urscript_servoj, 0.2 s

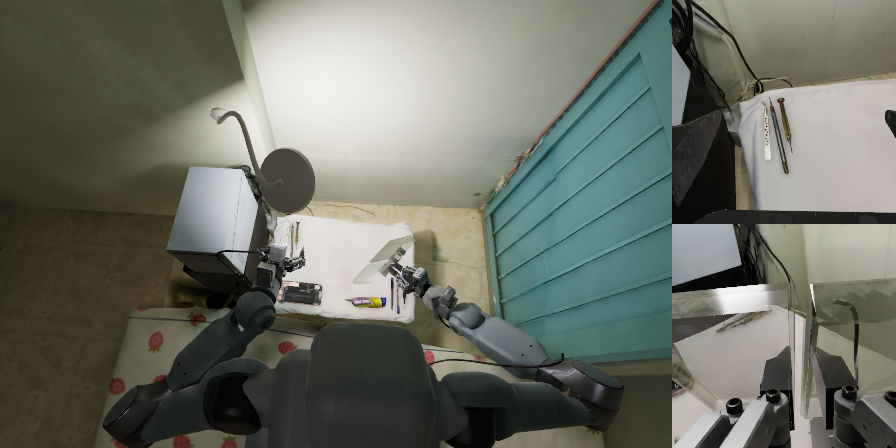R joints -49 23 -36 102 51 27 -10, 406 -117 384, 60 77 -22, 77 -63 -7, 14. L joints 85 -38 -19 -138 -60 33 -40, 425 209 472, 82 -12 -56, -16 -99 -2, 101. Camera 35 45 1596, 38 1 -92, 6 -100 1
servoj([-0.8498, 0.3996, -0.6267, 1.7732, 0.8868, 0.4693, -0.1732]) # right
rq_move(220) # right
servoj([1.4769, -0.6689, -0.3356, -2.4111, -1.0450, 0.5820, -0.6966]) # left
rq_move(0) # left

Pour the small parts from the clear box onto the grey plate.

servoj([-0.8926, 0.4405, -0.6352, 1.6716, 0.8829, 0.6402, -0.2219]) # right
rq_move(255) # right
